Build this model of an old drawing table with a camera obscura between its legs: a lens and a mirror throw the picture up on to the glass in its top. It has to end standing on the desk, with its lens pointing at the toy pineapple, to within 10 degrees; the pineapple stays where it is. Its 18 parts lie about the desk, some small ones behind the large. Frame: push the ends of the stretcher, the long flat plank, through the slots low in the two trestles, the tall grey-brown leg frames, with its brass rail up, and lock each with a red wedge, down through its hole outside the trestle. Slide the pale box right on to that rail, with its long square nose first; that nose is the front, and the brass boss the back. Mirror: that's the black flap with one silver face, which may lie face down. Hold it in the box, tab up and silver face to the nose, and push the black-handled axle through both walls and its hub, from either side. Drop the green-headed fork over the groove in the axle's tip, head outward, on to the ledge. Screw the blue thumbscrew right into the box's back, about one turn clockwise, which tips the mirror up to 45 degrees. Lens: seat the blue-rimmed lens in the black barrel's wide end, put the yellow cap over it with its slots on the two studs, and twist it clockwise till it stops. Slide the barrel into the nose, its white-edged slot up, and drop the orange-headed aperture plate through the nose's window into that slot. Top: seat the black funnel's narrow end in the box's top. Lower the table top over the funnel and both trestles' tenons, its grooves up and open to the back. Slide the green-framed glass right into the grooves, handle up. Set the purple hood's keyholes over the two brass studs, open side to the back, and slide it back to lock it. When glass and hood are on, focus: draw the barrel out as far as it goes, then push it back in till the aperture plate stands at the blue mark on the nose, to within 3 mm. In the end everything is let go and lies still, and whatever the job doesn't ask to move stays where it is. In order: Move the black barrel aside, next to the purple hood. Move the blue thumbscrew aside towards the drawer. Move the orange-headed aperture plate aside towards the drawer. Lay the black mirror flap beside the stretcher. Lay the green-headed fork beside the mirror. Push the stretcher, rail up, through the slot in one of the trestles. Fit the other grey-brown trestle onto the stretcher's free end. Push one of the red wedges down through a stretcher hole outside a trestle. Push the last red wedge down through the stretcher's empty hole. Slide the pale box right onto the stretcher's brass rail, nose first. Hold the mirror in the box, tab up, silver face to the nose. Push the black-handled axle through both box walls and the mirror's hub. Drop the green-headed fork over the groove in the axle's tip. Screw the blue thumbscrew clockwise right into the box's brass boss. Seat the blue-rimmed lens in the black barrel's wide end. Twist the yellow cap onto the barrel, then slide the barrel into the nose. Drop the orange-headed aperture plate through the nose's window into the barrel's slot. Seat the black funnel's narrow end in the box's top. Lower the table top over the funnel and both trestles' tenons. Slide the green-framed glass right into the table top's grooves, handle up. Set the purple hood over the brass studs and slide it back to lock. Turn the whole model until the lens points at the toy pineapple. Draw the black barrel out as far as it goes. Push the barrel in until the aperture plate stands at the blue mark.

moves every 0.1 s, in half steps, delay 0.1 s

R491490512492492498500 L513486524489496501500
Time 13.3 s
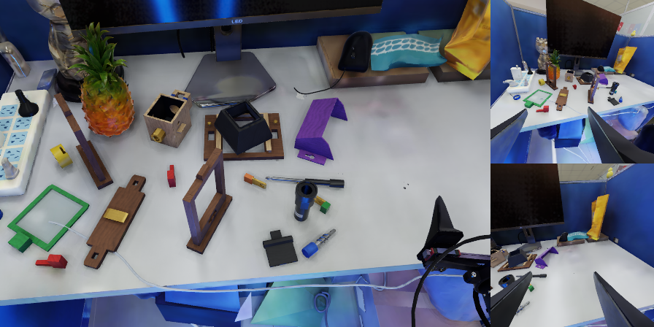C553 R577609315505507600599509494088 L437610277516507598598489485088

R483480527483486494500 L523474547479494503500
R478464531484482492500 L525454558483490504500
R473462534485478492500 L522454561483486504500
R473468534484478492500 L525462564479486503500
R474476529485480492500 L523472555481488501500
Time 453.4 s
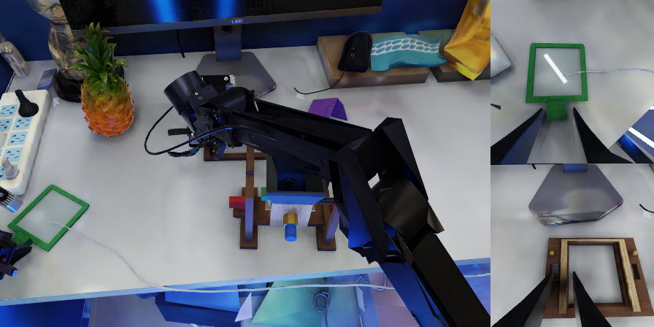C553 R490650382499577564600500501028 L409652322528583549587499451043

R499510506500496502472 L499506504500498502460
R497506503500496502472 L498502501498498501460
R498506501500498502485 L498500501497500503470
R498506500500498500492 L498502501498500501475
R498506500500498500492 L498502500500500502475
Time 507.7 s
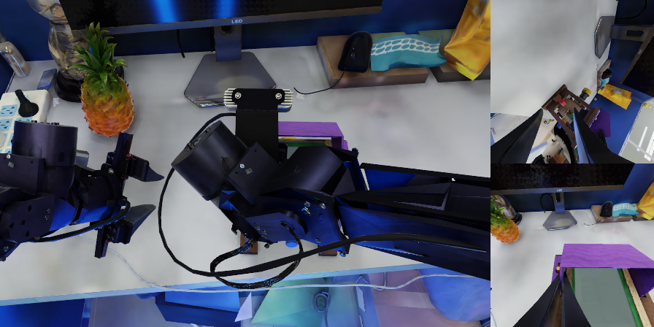C553 R507608336502555583600501497003 L470623329547570554527431567045

R500504494
R500504494
R497504495
R497504495
R499504496
R499504496
R497504495
R497504495
R497504495
R499504496
R497504495
R497504495
R499504496
R499504496
R497502495
R497502495
R498502491
R496502491
R497502489
R497502489
R497502489
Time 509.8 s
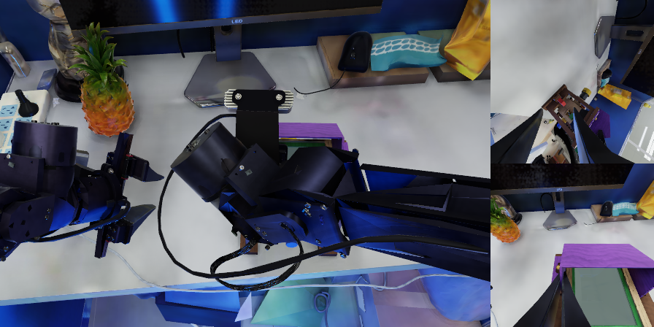C553 R507608335502555583600501497003 L470623329547570554527431567045

R497502495
R497502495
R497502495
R497502497
R499502498
R497502497
R497502497
R497502497
R499502498
R497502497
R497502497
R497502497
R497502497
R499502498
R499502498
R497502497
R499502498
R497502495
R498502493
R498502493
R498502493
R498502493
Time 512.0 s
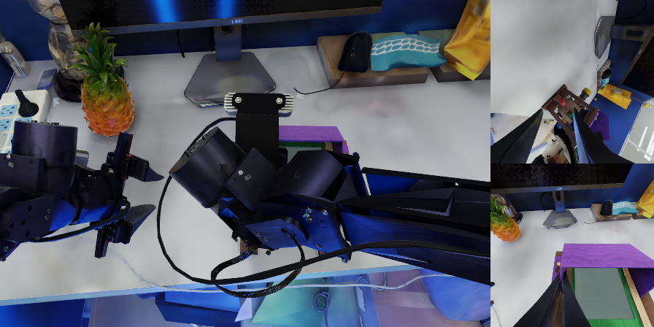C553 R507608334502556583600501497003 L470623329547570554527431567045

R498502491
R498502493
R497502495
R497502495
R497502495
R497502495
R497502495
R497502495
R497502495
R497502495
R497502495
R497502495
R497502495
R497502495
R497502495
R497502495
R497502495
R497502495
R497502495
R499502496
R500502498
R500502498498500500514
R499502498498500500511
R501496502500500498508
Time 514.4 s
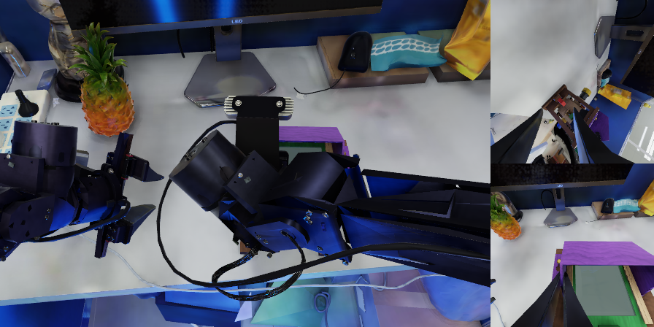C553 R506612331500561580600501499013 L470623329547570554527431567045

R507474514510506501500
R507474514510506501500
R507474514510506501500
R507458487512504501500
R506444458510504502500
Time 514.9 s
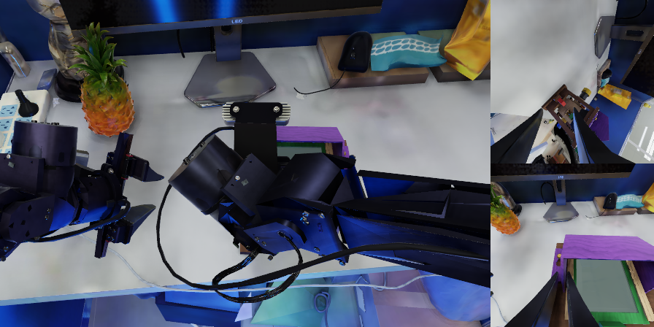C553 R507608330501558581600501499013 L470623329547570554527431567045

R523444444508502502505
R544456447508504500505
R549468461511504499500
R553486464511504499509
R561502464511502499509
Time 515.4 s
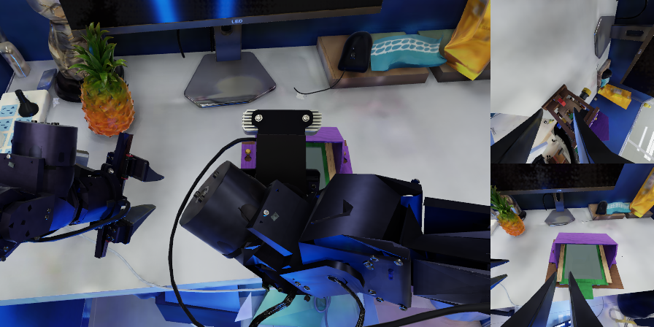C553 R514601319500555584600501499021 L470623329547570554527431567045

R563506464510502501505
R559514472510502501500
R556526475512504501500
R553532478512504501500
R550538484512502503500
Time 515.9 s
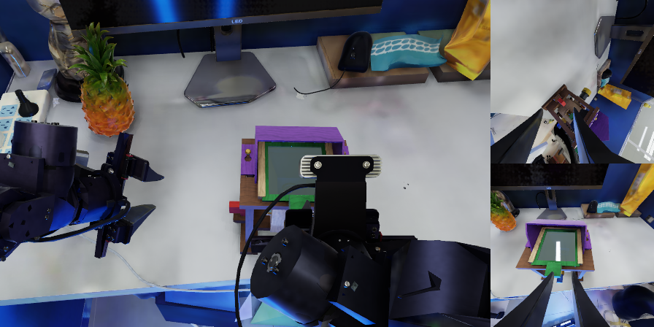C553 R529608311501551586600499499026 L470623329547570554527431567045

R546544489512502503500
R541546492510502502500
R533550500512504501500
R525554506512504501500
R520550509512502503500
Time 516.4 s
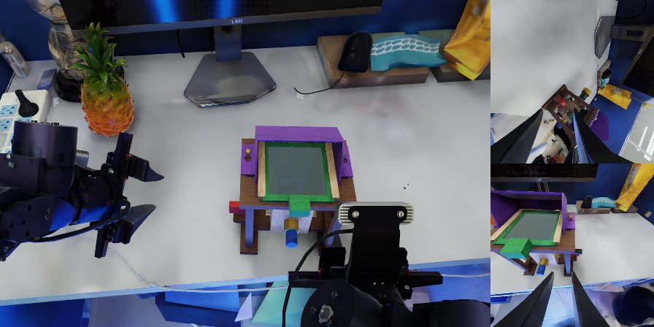C553 R539623309501546589600500499026 L470623329547570554527431567045

R512528509509502504500
R499520512510502502500
R494522517508502502500
R494522517506502501500
R494514515506502501500
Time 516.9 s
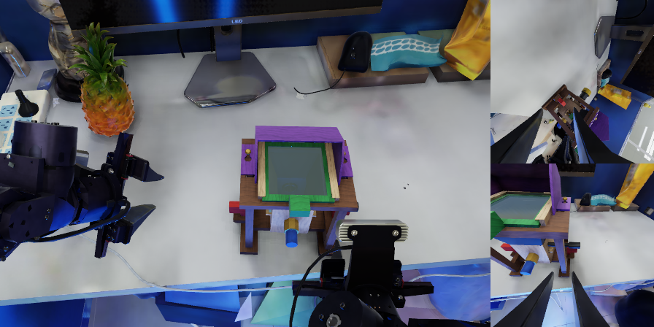C553 R539630311502542591600500498026 L470623329547570554527431567045

R493514511
R496512509505500503500
R496510509
R494510509
R494510509
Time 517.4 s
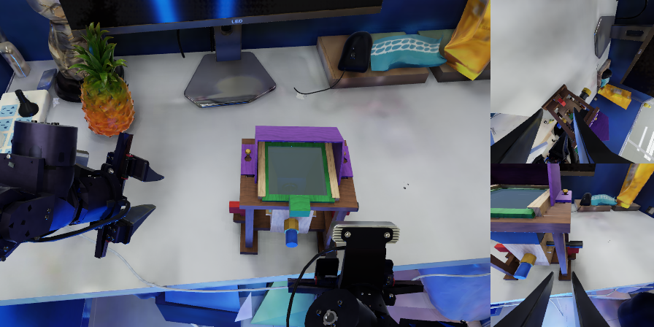C553 R538634313502540591600501498026 L470623329547570554527431567045

R494508507
R497504503
hold
hold
hold
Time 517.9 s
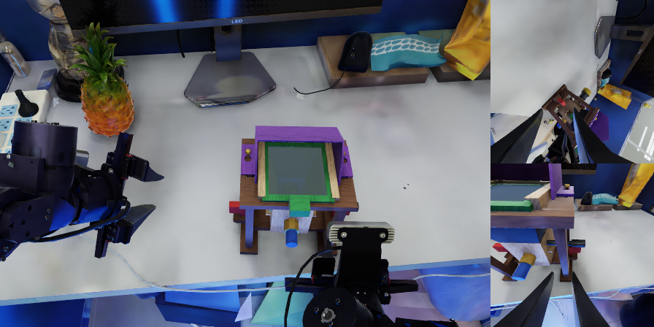C553 R538635314502540592600501498026 L470623329547570554527431567045

hold
hold
hold
hold
hold
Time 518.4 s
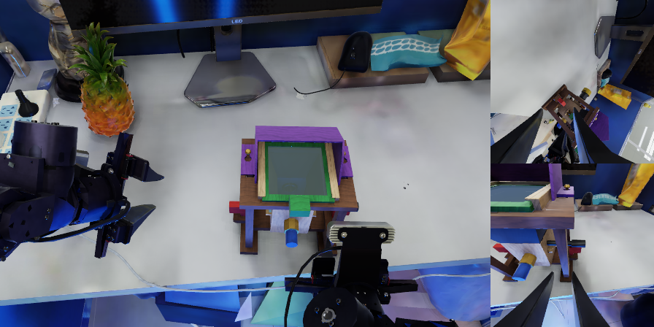C553 R538635314502540592600501498026 L470623329547570554527431567045

R501504513504502499500
R500508523507502498500
R500504525506500500500
R497500520
R496502516
R496506516504500501500
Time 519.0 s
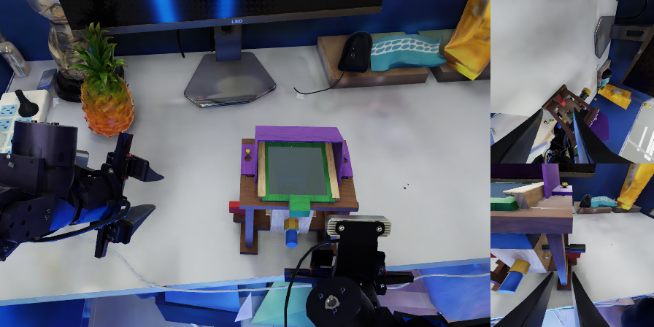C553 R538636318503537593600500497026 L470623329547570554527431567045

R497504514
R497502514
R498502514
R498502510500498502474
R495498505501498502474
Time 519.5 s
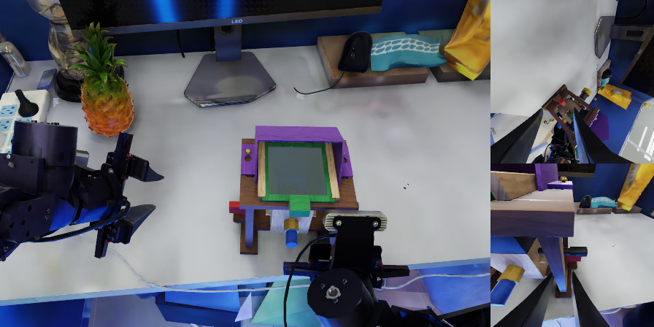C553 R538638321503536593600501497014 L470623329547570554527431567045

R498498501500498500487
R500498502502500500489
R500498500500500500489
R500498500500500500489
hold
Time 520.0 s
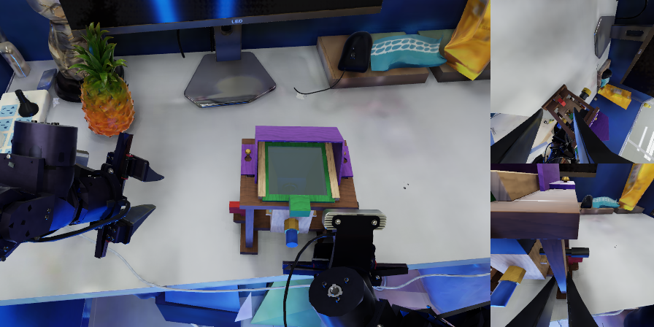C553 R538638321502536593600500497012 L470623329547570554527431567045

hold
hold
hold
R504498509500494500490
R510500517500488500490
R511498521502482500490
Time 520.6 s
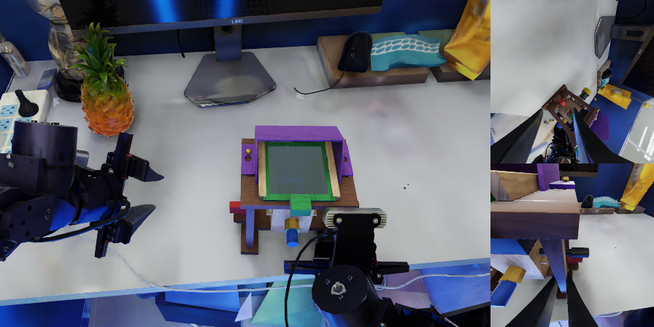C553 R539638323499536593600501501012 L470623329547570554527431567045

R511498521502482500490
R509498523502482500490
R509498523502480500490
R509498523502480500490
R507498522500480500490
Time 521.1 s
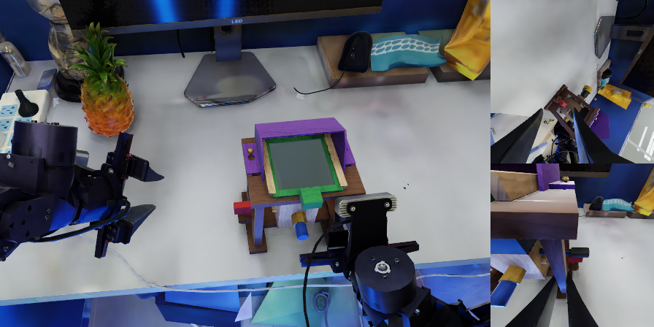C553 R542638328486536592599501515012 L470623329547570554527431567045

R507498522500480500490
R505498522500480500490
R502498523502480500490
R502498523502480500490
R500498525502480500490
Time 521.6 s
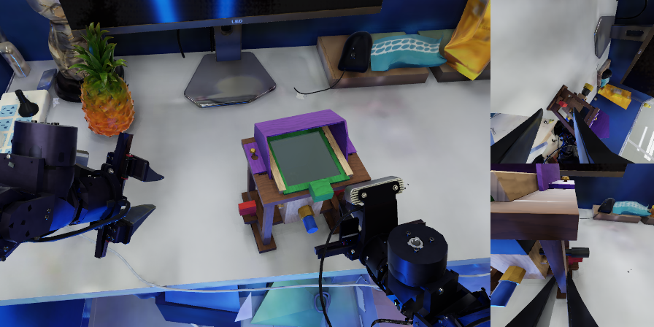C553 R544638333473536589596501529012 L470623329547570554527431567045

R500498525502480500490
R500498525502480500490
R498498522502478500490
R498498522500478500490
R496498524500478500490
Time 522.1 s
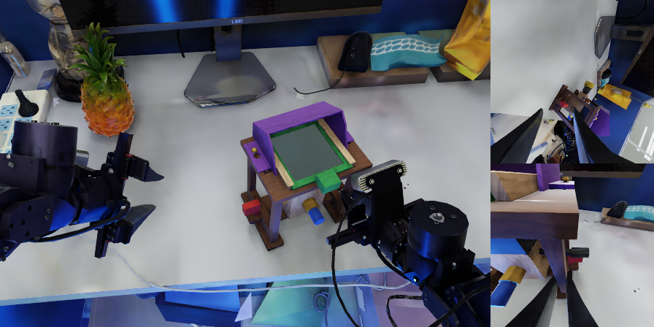C553 R545638339461536585591501542012 L470623329547570554527431567045

R496498524502478500490
R494500523502478500490
R494498523502478500490
R495498521500480500490
R493498521500480500490
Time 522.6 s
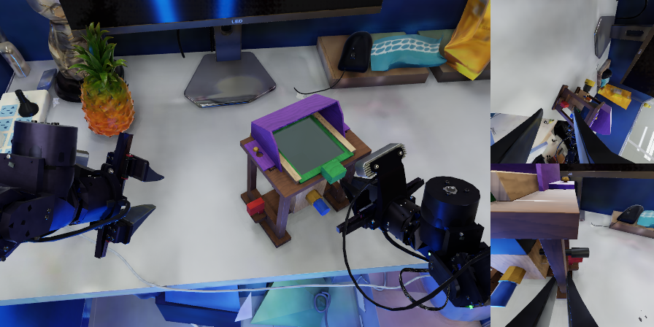C553 R545638345449536578584501554012 L470623329547570554527431567045

R492500523500478500490
R490500522501478502490
R491500520501478502490
R489498520502478500490
R489498520500478500490
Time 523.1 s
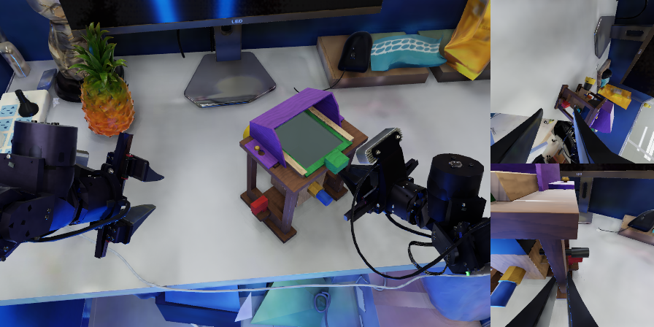C553 R545638351439536570576501566012 L470623329547570554527431567045

R489500520500478500490
R489500520500478500490
R487500519501478502490
R487500519501478502490
R487498517500478502490
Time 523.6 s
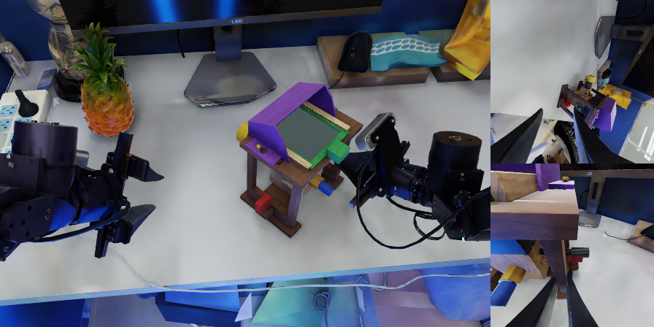C553 R544638357428536560564501577012 L470623329547570554527431567045

R485500517500478500490
R483500516500478500490
R483500516500476502490
R486500507500482502490
R487500503501484502490
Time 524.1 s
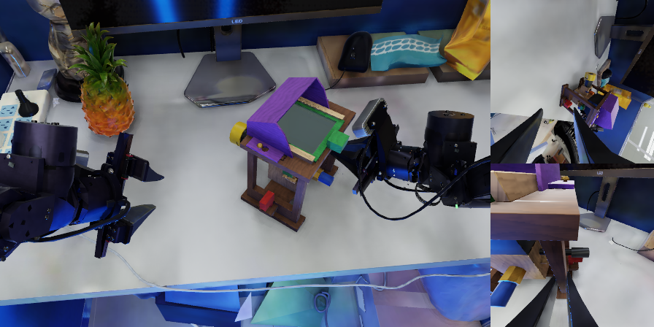C553 R542638362422536551554501584012 L470623329547570554527431567045

R486498505501484502490
R484498506500484502490
R484500506500484502490
R484500506500484502490
R484498506501482502490
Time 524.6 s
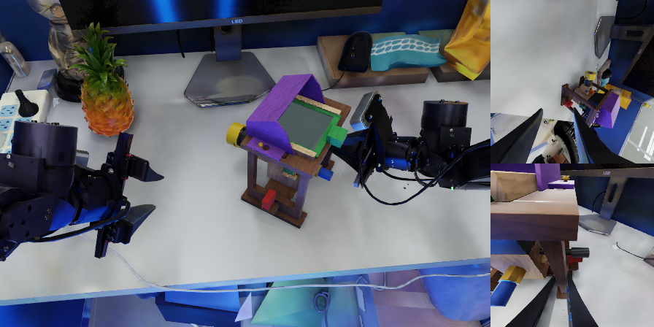C553 R541638365418536544548501588012 L470623329547570554527431567045

R485498500501486502490
R489500495501490502490
R489498493501494502490
R489498493499494504490
R489498493499494504490
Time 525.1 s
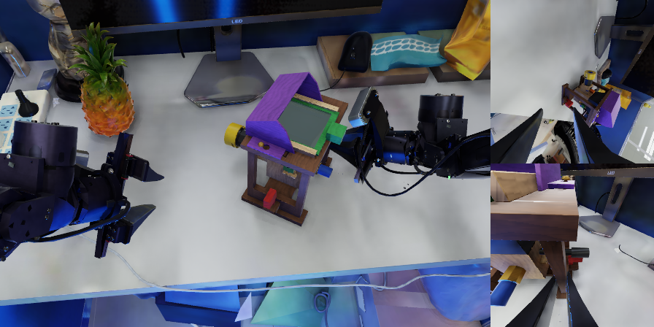C553 R540638366417536542545500589012 L470623329547570554527431567045

R489498493500494502490
R490498491501494502490
R492500492500494502490
R491498494
R492498492
R494498492
